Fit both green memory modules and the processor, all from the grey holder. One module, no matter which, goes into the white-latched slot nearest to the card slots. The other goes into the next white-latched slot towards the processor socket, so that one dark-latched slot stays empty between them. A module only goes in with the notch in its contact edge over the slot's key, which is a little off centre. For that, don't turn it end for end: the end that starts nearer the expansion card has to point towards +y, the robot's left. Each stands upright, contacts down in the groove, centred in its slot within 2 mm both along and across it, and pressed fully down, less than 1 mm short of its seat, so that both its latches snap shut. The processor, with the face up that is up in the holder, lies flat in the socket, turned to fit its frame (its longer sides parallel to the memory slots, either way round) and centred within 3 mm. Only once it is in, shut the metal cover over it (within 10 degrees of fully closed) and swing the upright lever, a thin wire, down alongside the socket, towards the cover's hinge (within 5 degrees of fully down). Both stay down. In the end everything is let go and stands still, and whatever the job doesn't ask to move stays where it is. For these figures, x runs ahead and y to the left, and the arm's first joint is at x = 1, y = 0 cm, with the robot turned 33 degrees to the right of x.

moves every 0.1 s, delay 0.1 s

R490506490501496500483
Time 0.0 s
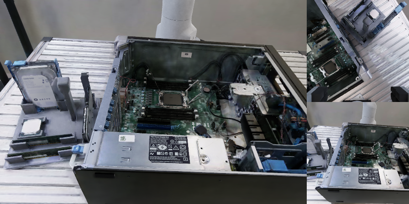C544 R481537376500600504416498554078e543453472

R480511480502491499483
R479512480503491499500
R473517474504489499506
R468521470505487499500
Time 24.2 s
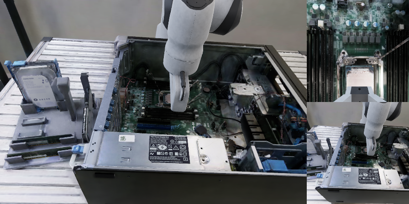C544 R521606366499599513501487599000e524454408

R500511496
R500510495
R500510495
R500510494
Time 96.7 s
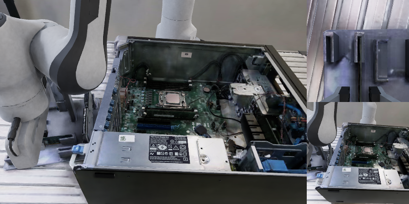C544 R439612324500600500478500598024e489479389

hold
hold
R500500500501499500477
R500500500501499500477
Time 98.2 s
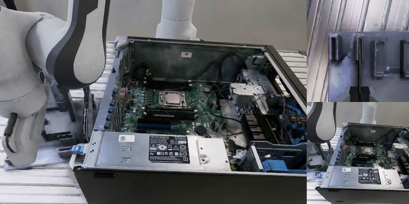C544 R439608324501600500478500597003e490476391

R500475502
R500465503
R500456504
R500443505
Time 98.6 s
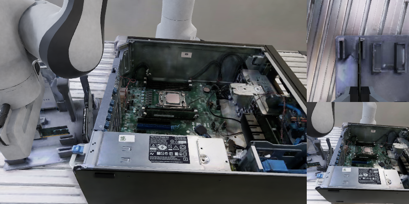C544 R439601323501600499478501597003e492472394

R500432506
R501426507
R503423508
R517430513501502501498
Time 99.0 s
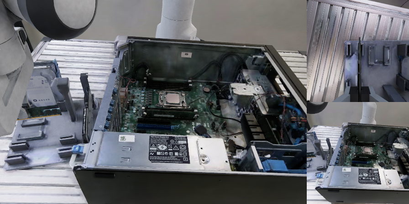C544 R439581322501600499477501597003e497464401

R529438518501503501498
R540459522502505502498
R546476524502506502498
R548489525502507502498
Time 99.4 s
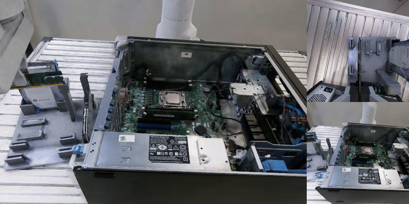C544 R447563325502600499477502597003e505455412

R548497525502507502498
R546499524501507502498
R545499522500507503498
R530498515499506504498
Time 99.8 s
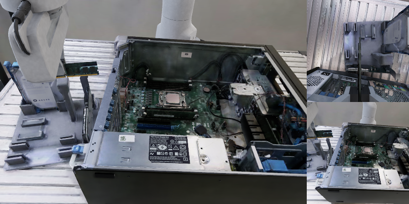C544 R462562331503600502481499598003e511451420

R530498515498506504498
R532498515498506504498
R538498516498506503498
R529498512498505503498
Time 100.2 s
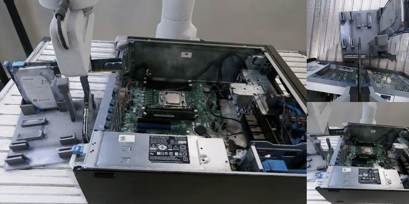C544 R473562336503600502485499599003e516448426

R531497512498506504498
R533497513498506504498
R538498514498507504498
R529498511498505503498
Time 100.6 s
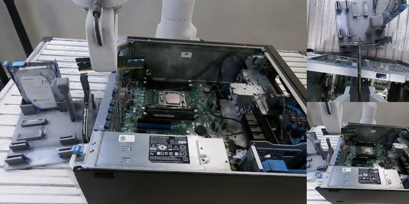C544 R483562340503600502488498599003e520447432

R530497511497505503498
R532497512497506503498
R539498514497507503498
R530498510497506503498
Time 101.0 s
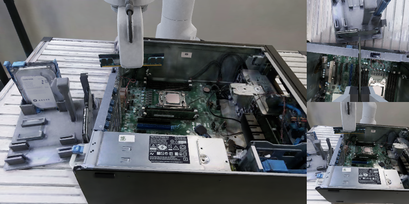C544 R493562344502600503490497599003e523446437

R532498510497507502498
R534500511497508501498
R540501512497509501498
R541511512497508501498
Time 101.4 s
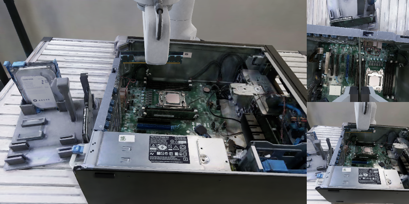C544 R504563348501600503493497600003e526446443

R539520511496507502498
R534527510496506501498
R524536506497505501498
R515542502497505500498
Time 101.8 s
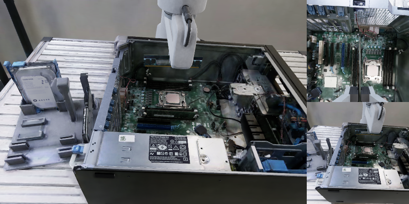C544 R515568353500600502497498600003e529446444

R509548497498504500498
R505552494499504500498
R503550492499504500498
R501542490499503500498
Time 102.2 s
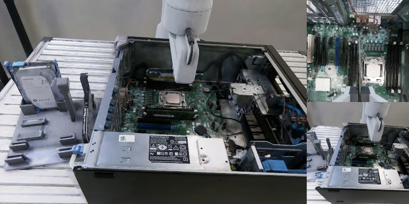C544 R518580355500600501498499600003e527446436

R500536490
R499530490
R499525489499503500498
R500522488499503500498
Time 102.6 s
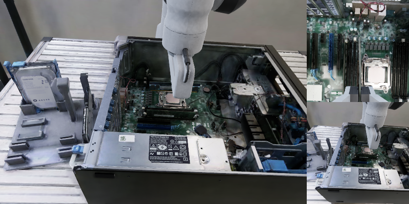C544 R519590356500600501498499600003e524448425

R499519487498503500498
R499516487498503500498
R498516488498503500498
R497515488499503500498
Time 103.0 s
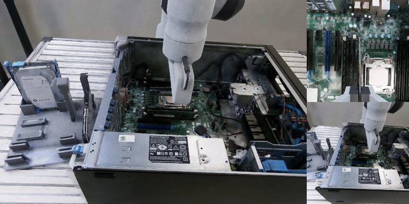C544 R519594356500600501498499600003e522450419

R497514488499503500498
R498513488498503499498
R499511487498503499498
R499509488498503500498
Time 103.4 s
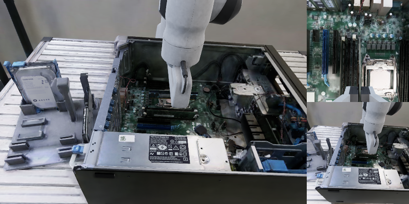C544 R519596356500600502498498600003e521451416

R499507488498503500498
R499506488
R499506489
R500506489
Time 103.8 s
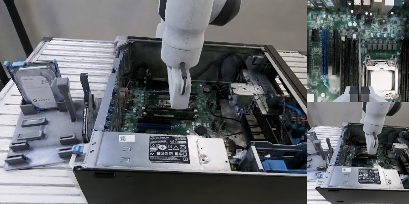C544 R518597355500600501499499600003e520451415

R500505491
R500504493
R501503496
hold
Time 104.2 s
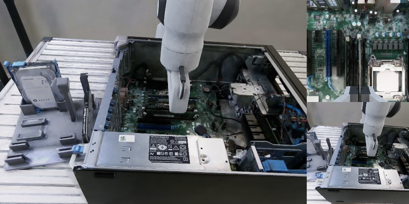C544 R518598353500600500501500600003e519452412

hold
R500498501
R499498501
R499498501
R499498501
R500498501
R500498501
R500498501
R500498501
R499499501
R497501501500499500498
R497503501
R498506501
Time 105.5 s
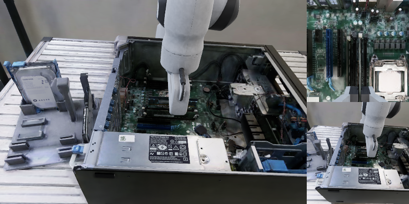C544 R518599352500600500501500600003e519453411

R498508501
R500510502
R501512502
R502513502
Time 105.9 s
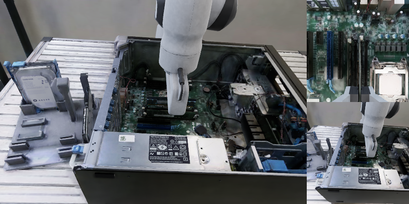C544 R517599352500600499500501600003e519453411

R502513502
R502513501
R501512501
R501511500
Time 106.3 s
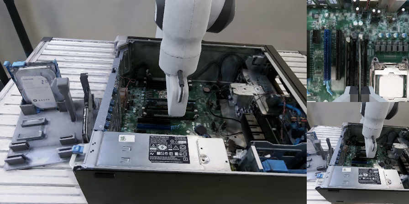C544 R518601353500600499500501600003e519454409

R501511500
R501510499
R501510499
R501510499
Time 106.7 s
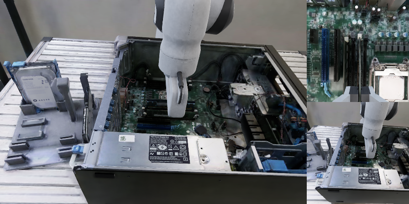C544 R517602353500600499500501600003e518454408

R501510498
R501510498
R501510498
R501510498
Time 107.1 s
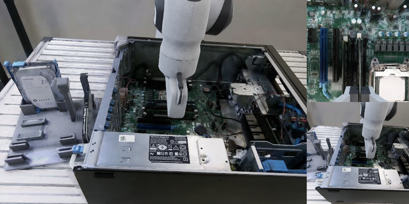C544 R518603353500600499500501600003e518455407

R501510497
R501511497
R501511497
R501511497
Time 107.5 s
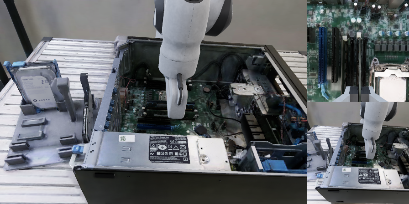C544 R518604353500600499500501600003e518455406

R501512497
R501512497
R501512497
R500512497
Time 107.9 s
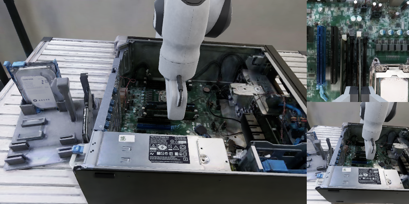C544 R518605353500600499500501600003e518456405

R500512498
R501513498
R501512498
R501512498
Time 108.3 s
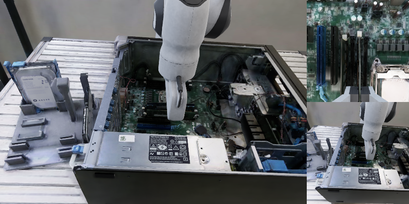C544 R518605353500600499500501600003e518456404

R501509498
R501507498
R501507498
R501507498
R501507498
R501507498
R501507498
R501507498
R501506499
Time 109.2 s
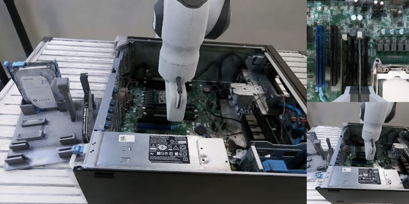C544 R518606353500600499500501600003e518457404

R501503499
hold
hold
hold
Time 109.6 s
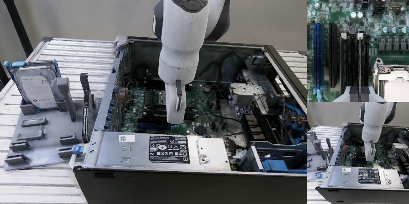C544 R518607353500600500500500600003e518458402

R500500499500499500514
R500500499500499500507
R500500500500499500506
R500500498
R500500498
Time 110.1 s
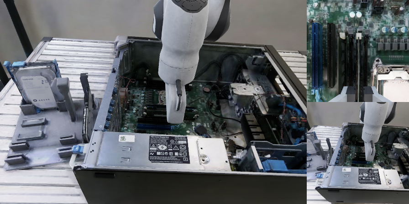C544 R518607353500600500500500600009e518458402

hold
R500498499
R500497499
R500495499
R500494500
R500492500
R500491500
R500489500
R500488500
R500486500
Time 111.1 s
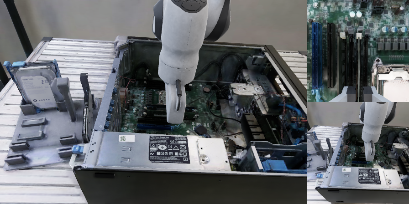C544 R518607353500600500501500600008e517458402

R500484500
R500480500
R499476500
R498471500
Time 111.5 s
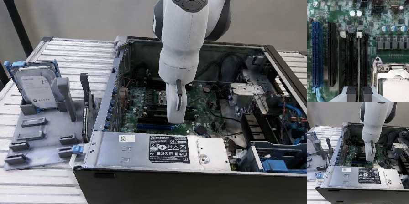C544 R518607353501600501500499600008e517457403

R497467500
R496471501
R495476503
R495482506
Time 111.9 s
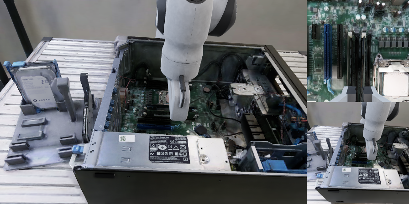C544 R519602351501600500500500600008e518455407

R495487509
R495489511
R496490510
R497491508
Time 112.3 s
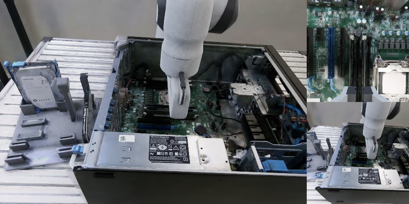C544 R518600351501600500500500600008e519454410

R499494505
R500496502
hold
hold
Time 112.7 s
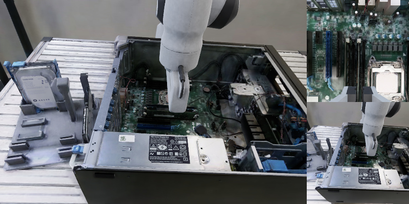C544 R518598353500600500500500600008e519452413

R500502498
R500503498
R500503498
R500503498
R500503498
R500503498
R500503498
R500502498
R505486498500501500540
R509469498500501500540
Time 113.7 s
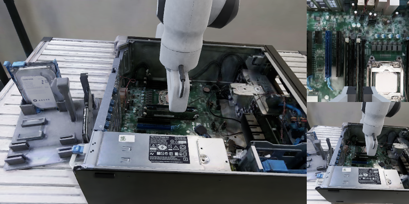C544 R518598353500600500500500600016e520452414

R514446499500500500540
R517427501499499501534
R517415504498499502521
R519410507498499502506
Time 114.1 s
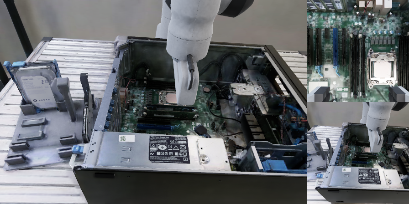C544 R522587352502600502501498600076e524449425

R514433509
R509458509
R504481509
R501495508
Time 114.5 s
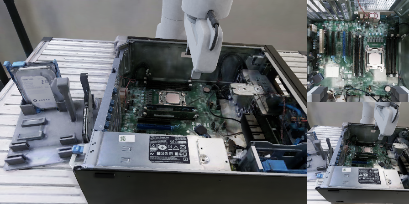C544 R526568351500600500500500600078e531446445

R501500508
R501500507
R501498506
R501497504
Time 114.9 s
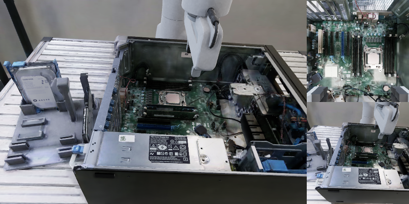C544 R526568353500600501500499600078e531446447

R501496502
R500497501
R500498501
hold
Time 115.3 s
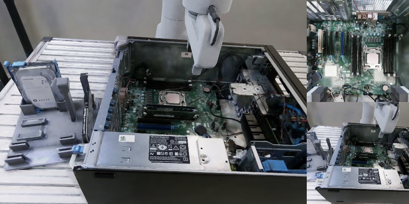C544 R526567353500600500500500600078e531446448

hold
hold
hold
hold
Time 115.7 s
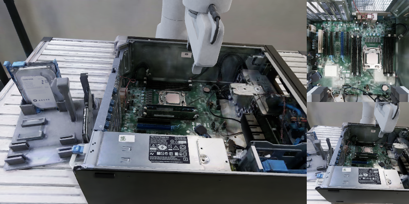C544 R526567354500600500500500600078e532446449

hold
hold
hold
hold
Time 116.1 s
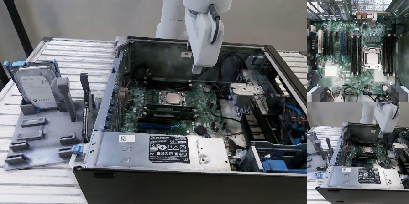C544 R526567354500600500500500600078e532446449

hold
hold
hold
hold
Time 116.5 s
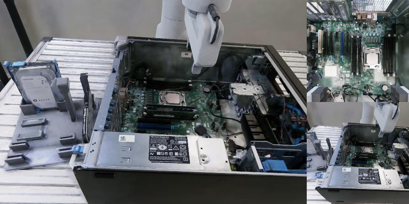C544 R526567354500600500500500600078e532446449

hold
hold
hold
hold
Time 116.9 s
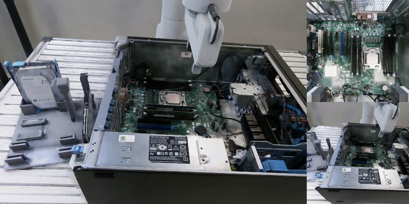C544 R526567354500600500500500600078e531446449

done
